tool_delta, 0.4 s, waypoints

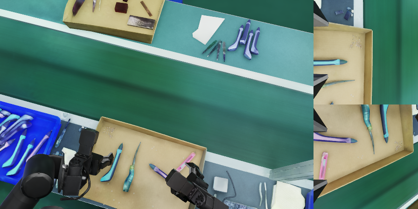R 84 938 79, -31 82 48, 60 -22 77, 79. L -207 942 159, 15 87 47, 96 -1 -29, 80. Camera 1108, 0 94 34, 100 0 0

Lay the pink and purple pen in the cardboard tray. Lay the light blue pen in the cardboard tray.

R501494496502499500501 L501500500500500501501
